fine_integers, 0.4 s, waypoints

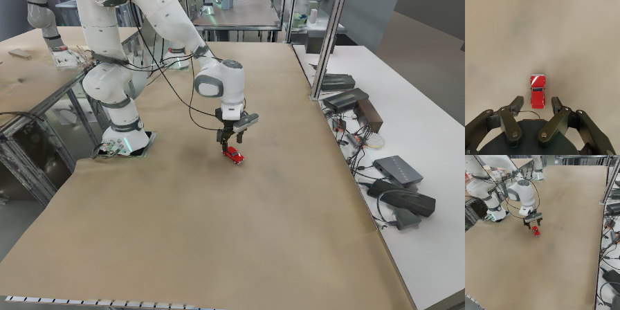R 483 -71 67, 0 0 -100, -70 -72 0, 64. Camera 518 -853 716, -3 74 -67, 100 4 0
48320,-7061,6713,-29091,11854,-48,6442

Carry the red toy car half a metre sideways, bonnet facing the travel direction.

48516,-6831,3249,-29121,11842,-5,6460
